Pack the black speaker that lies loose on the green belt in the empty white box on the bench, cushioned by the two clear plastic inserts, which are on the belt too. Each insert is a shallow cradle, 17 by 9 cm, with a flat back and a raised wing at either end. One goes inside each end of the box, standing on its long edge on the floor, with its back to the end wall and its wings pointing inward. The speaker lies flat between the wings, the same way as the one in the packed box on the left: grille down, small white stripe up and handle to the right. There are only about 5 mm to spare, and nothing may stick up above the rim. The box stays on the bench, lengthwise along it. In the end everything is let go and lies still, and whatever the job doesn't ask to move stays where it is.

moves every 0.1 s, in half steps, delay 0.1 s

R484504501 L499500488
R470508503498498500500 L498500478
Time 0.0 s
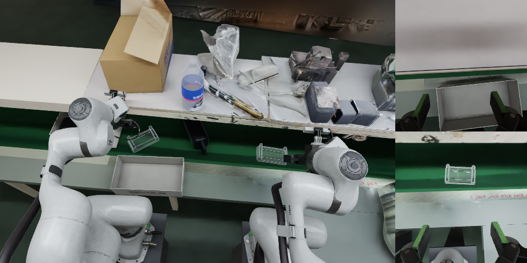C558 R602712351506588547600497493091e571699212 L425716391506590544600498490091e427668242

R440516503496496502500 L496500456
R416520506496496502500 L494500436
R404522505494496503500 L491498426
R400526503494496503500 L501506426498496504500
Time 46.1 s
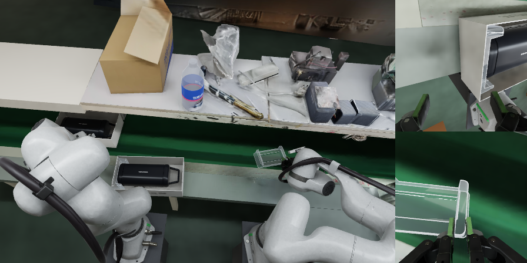C558 R624800392483569570595491531019e658698270 L385776363541590484591458498091e421642305

R500500498500500500482
R500500498500500500482
R500500498500498500482
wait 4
R500494498498498500490
R500488498
R495472494494496499490
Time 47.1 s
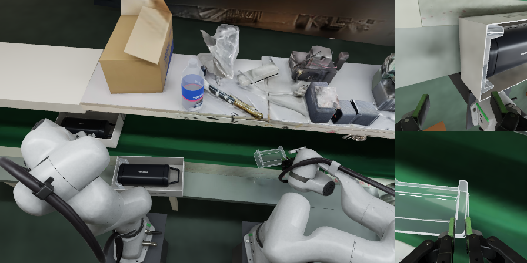C558 R624800392483569571595492530018e657697269 L385776363541590484591458498091e421642305

R491458489492494499490
R474446474488482501490
R460438457486472503490
R450438440484462503490
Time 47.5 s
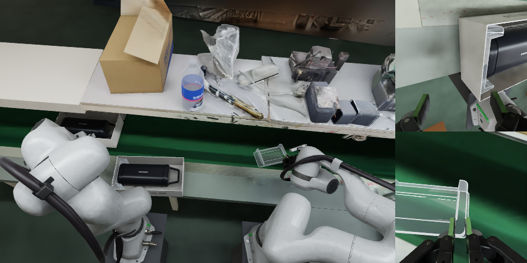C558 R622794393478568570593492536018e652688268 L385776363541590484591458498091e421642305

R447442425482456502490
R440448413478454500490
R437450407476452498490
R433448408474450496490
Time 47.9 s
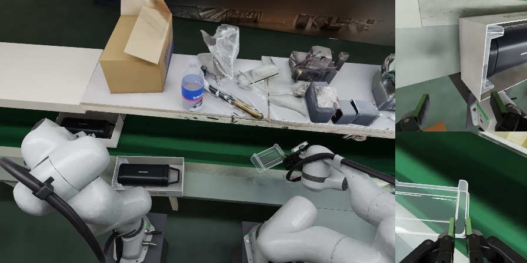C558 R614781386461568562582495557018e631664263 L385776363541590484591458498091e421642305

R432444410476450496490
R428432414475452494490
R427416424479454492490
R420402435483458488490
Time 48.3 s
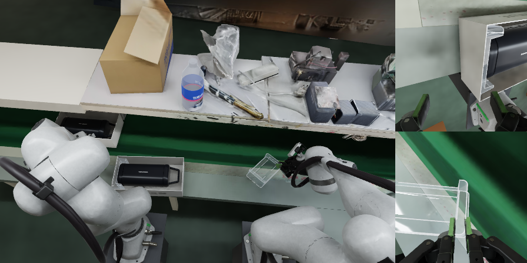C558 R603774371447576538562504578018e607651259 L385776363541590484591458498091e421642305

R411388446486460483490
R410394462492468479490
R413402474496474478490
R418412481498478476490
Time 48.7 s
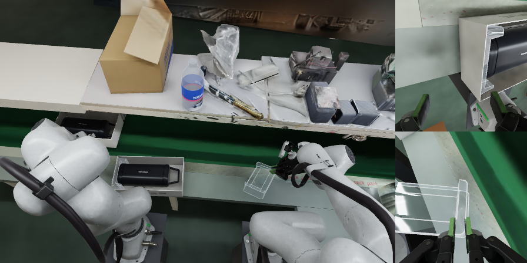C558 R590764360446583514543513589018e595653249 L385776363541590484591458498091e421642305

R441432491503488484490e475548428
R438438498504488482490e484544439
R430442500504488480490
R414440500504484476490
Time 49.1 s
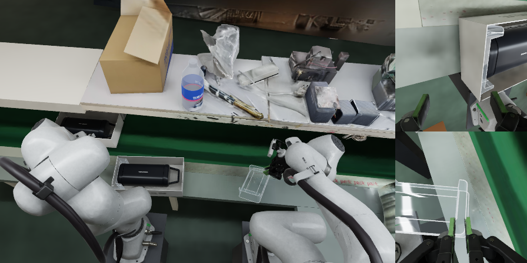C558 R581757355453588505535514593018e591658241 L385776363541590484591458498091e421642305

R424446505506488481490
R417444510506488481490
R409444510506488481490
R397440511506486479490
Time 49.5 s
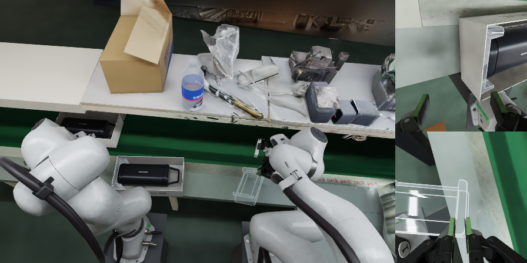C558 R572754353465594498529513595018e591660238 L385776363541590484591458498091e421642305

R409442514507490485490
R403444519509490483490
R398446521509490483490
R386448523506488479490
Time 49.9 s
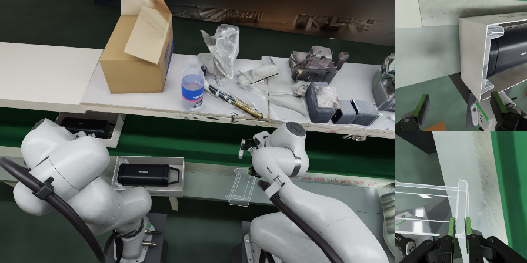C558 R562751352478597496524509597018e593659239 L385776363541590484591458498091e421642305

R400454521505490486490
R394458524505490484490
R388460526505490484490
R374460530504488480490
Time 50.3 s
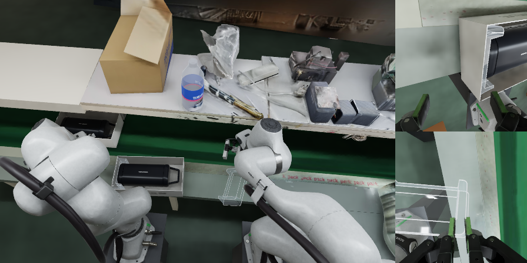C558 R551748353491600496519506598018e592656244 L385776363541590484591458498091e421642305

R388464526505490484490
R384468529505490484490
R384470531506490479490
R377470533508488475490
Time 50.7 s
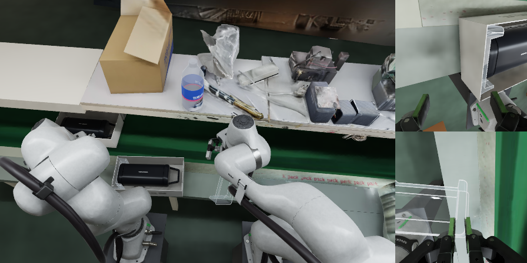C558 R540747355503600496515504599018e588650253 L385776363541590484591458498091e421642305

R392470530508490481490
R386472530506490481490
R384474533508490479490
R375476536508490475490
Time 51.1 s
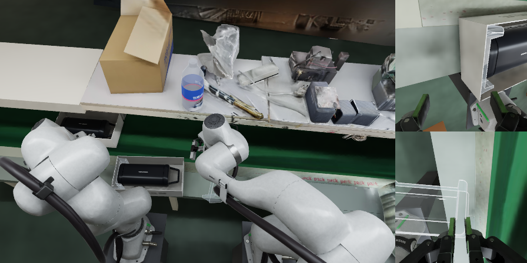C558 R529747358517599498510500599018e581645264 L385776363541590484591458498091e421642305

R388476530506492481490
R384480533506492481490
R383482537506492479490
R373484540508492477490
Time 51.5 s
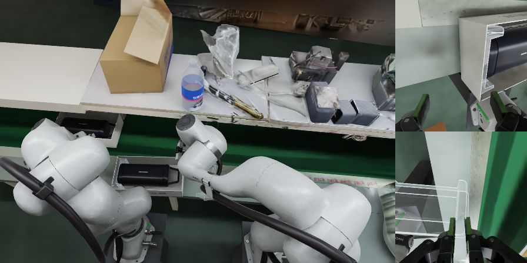C558 R518747361531595501505497600018e574643277 L385776363541590484591458498091e421642305

R384484531507494485490
R378490531507496485490
R379490533507496483490
R375490534506494481490
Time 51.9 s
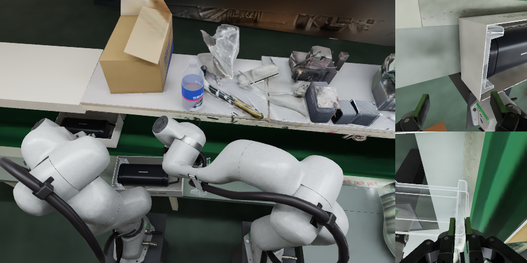C558 R508748366544590505501494600018e567643295 L385776363541590484591458498091e421642305

R362496533506496479490
R356502533506496479490
R364504529504498482490
R368506524503498484490
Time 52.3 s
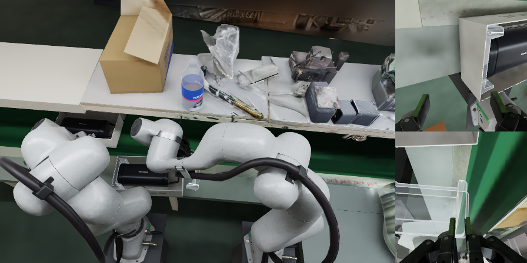C558 R497749372557581510496490599018e558650315 L385776363541590484591458498091e421642305

R379504521503500486490
R389498518503500488490
R404492509503502494490
R414490504504502498490
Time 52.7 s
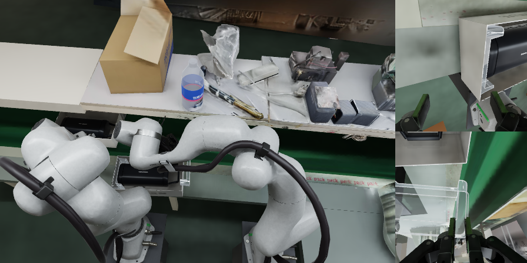C558 R487753377566574511493491599018e546661329 L385776363541590484591458498091e421642305

R422488499504500500490
R430486498
R433486494504500502490
R435484492
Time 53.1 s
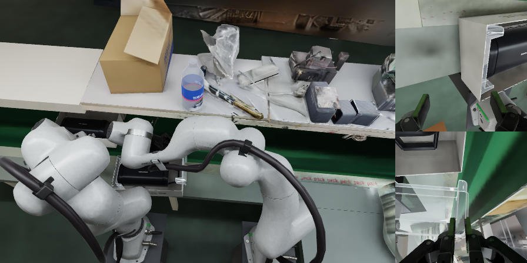C558 R482755380570570511493491599018e539669333 L385776363541590484591458498091e421642305

R441482489504498504490
R445486489505498506490
R449488487505498506490
R451486486503498508490
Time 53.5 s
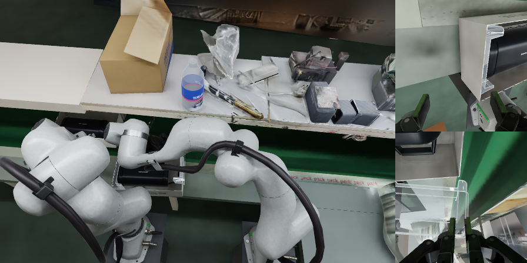C558 R480757381572568511494491599018e535673334 L385776363541590484591458498091e421642305

R454482484503498508490
R454478484503498510490
R454476482505498510490
R454476482505496510490
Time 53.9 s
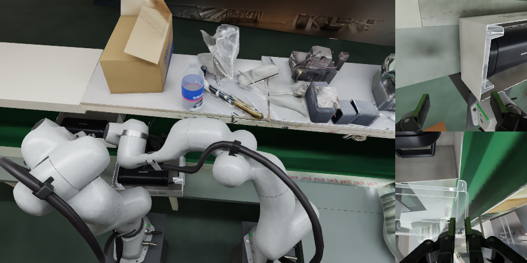C558 R480758381573568511494491599018e534674334 L385776363541590484591458498091e421642305

R456476482505496510490
R460478484503498508490
R475484488503498506490
R489490495
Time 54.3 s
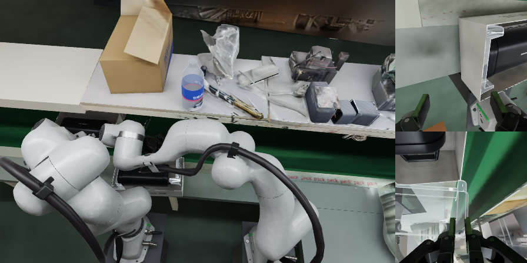C558 R475756379570570513492489599018e533674333 L385776363541590484591458498091e421642305

hold
R508500501
R508500501
R506500497
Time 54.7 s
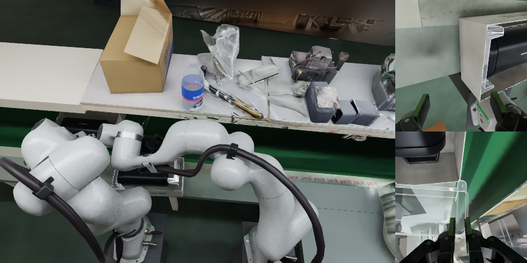C558 R474755379570570514492488599018e532674332 L385776363541590484591458497091e421642305

R504500496
R503500494
R503500494
R504500496
R504498498
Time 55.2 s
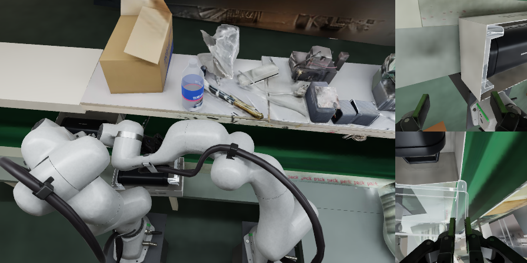C558 R474755379570570513493489599018e532674332 L385776363541590484591458497091e421642305

R504498498
hold
hold
hold
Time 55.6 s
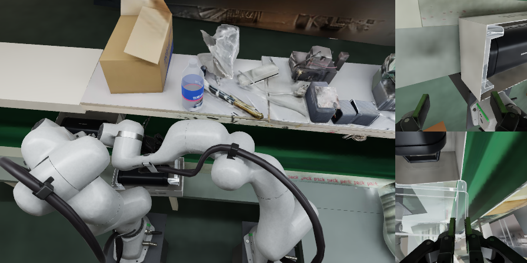C558 R474755379570570513493489599018e532674332 L385776363541590484591458497091e421642305

hold
R498502500
R496502500
R496502502
R496508500
R498512498498502502490
R499526494496504502490
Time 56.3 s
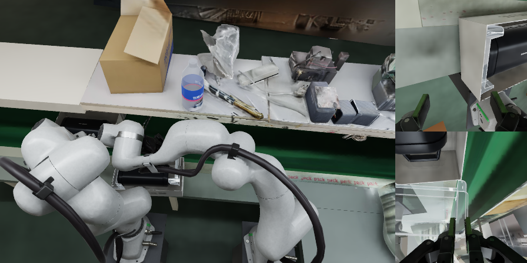C558 R475755378570570513493489599018e533674332 L385776363541590484591458497091e421642305

R501536492492504503490
R503546492490504501490
R503550492488504501490
R504554498486504501490
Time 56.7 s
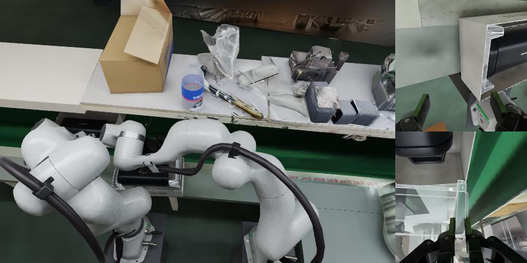C558 R476758377570571509494493600018e533674333 L385776363541590484591458497091e421642305

R502554502486502499490
R503554508486502499490
R503554512486500499490
R503554512486500501490
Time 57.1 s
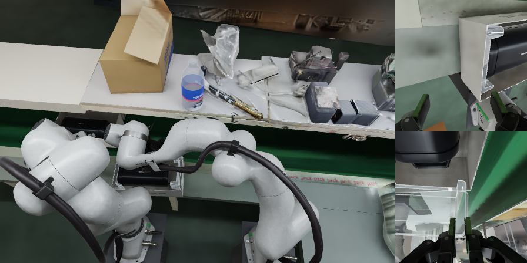C558 R478764377570571505495498600018e533676335 L385776363541590484591458497091e421642305

R503554510488500501490
R501554508490500501490
R501556508492500501490
R499558506
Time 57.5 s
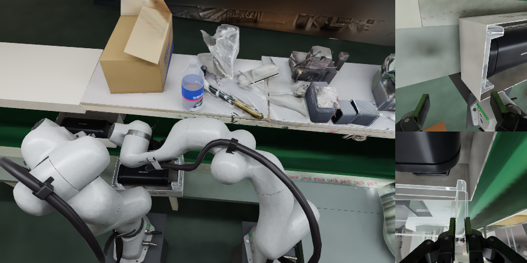C558 R479770378569572501495503600018e534678337 L385776363541590484591458498091e421642305

R499558506
R496550504
R496544504
R496540504
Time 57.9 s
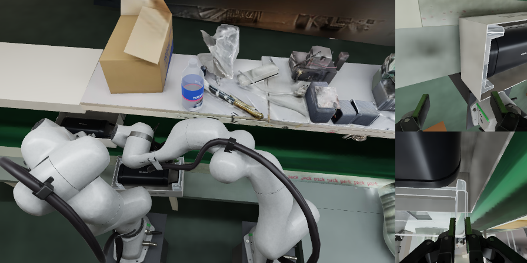C558 R479776378569573500495505600018e533680339 L385776363541590484591458498091e421642305

R496536504
R496536504
R496532504500500500490
R496534504
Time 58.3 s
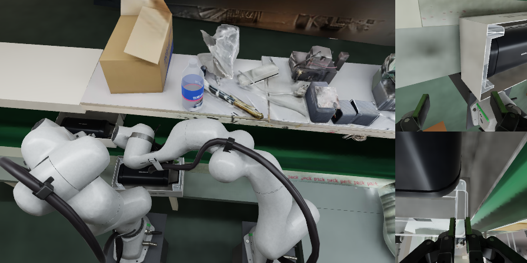C558 R479779378569573499495506600018e533681339 L385776363541590484591458498091e421642305

R496534504
R496528504
R496524504
R496518504
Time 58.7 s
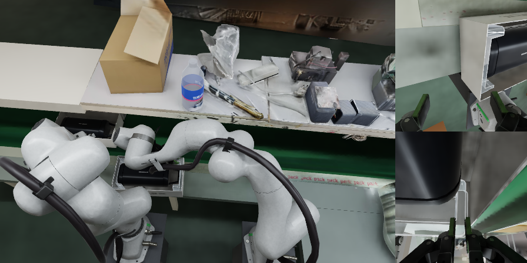C558 R479782378568573499495506600018e533682340 L385776363541590484591458498091e421642305

R496518504
R496514504
R496512504
R496512504
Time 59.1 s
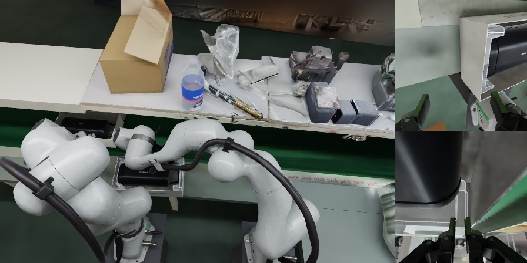C558 R479782378568573499495506600018e532682340 L385776363541590484591458498091e421642305

R496510504
R496510504
R496510504
R496510504
R496510504
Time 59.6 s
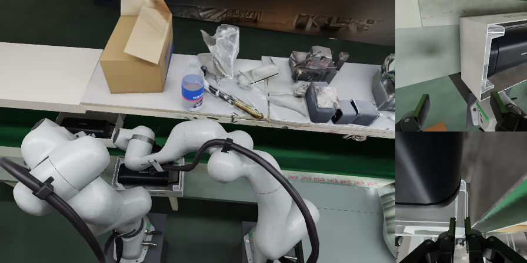C558 R479783378569573499495506600018e532682340 L385776363541590484591458498091e421642305

R496510504
R496508504
R496508504
R496508504
R496508504
R496508504
R496508504
R496508504
R496508504
R494512505
R494516505
R494516505500502500514
R494516505500502500511
R494514505500502500511
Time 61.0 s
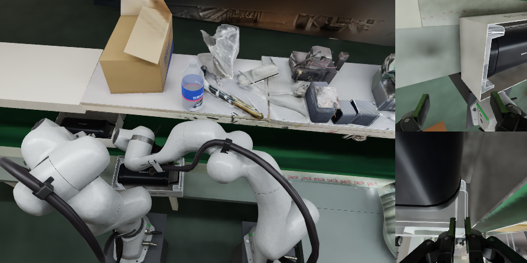C558 R479783378569572500495506600021e531683339 L385776363541590484591458498091e421642305

R495514509
R493514511
R493514511
R495514511
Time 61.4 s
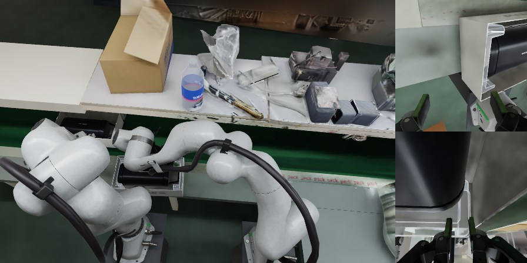C558 R479783377570572499495506600029e531683339 L385776363541590484591458498091e421642305

R495514511
R495514511
R495514511
R495514511
R493508509500500504500
R491500507
R484482501499500508514
R478462496499500510514
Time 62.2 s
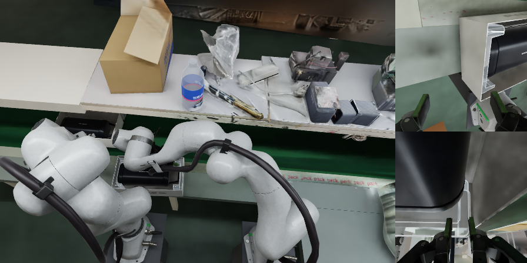C558 R479783377570572499495506600030e531683339 L385776363541590484591458498091e421642305

R473442492499500512536
R469424489499500512527
R470408485499500512540
R474402480501498512538
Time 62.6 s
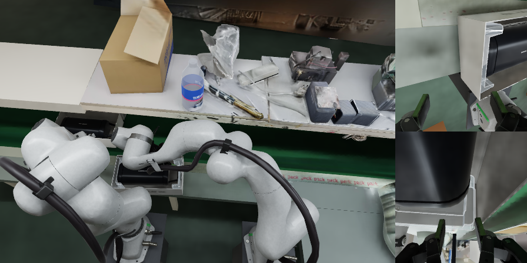C558 R476780377567575498497506600054e531682339 L385776363541590484591458498091e421642305

R486414477499496506532
R496428476498496504524
R504446480498496500515
R510458481496496498506
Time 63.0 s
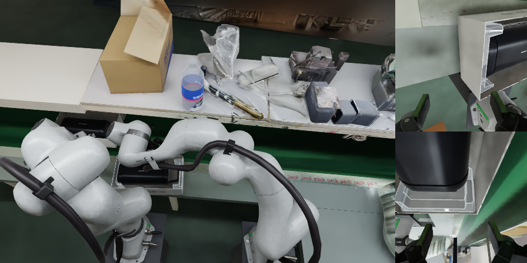C558 R471773377562578499497504600088e532679337 L385776363541590484591458498091e421642305

R512464483496496496500
R512464483496496496500
R512464483496496496500
R512464483496496496500
R511466485
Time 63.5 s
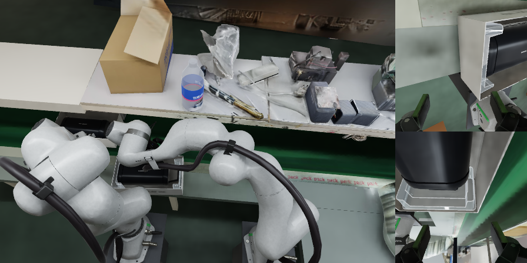C558 R472772376563578498497505600091e532678336 L385776363541590484591458498091e421642305

R509474489
R507486493
R508496497
R506504499
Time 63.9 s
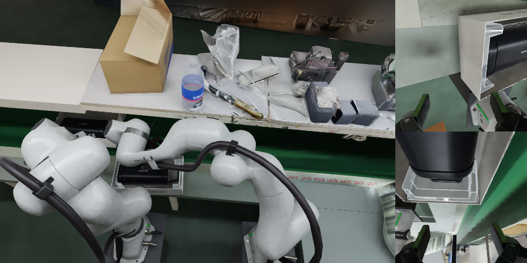C558 R472767374563577498495506600091e533676335 L385776363541590484591458498091e421642305

R504506500
R502506502
R500504504
R498502504
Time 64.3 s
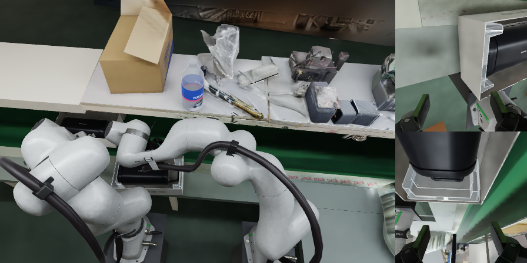C558 R473768374564577498495507600091e533676335 L385776363541590484591458498091e421642305

R496502504
R496502502
R494502501
R494502501
R494502501
R494502501
R494502501
R494502501
R496502500
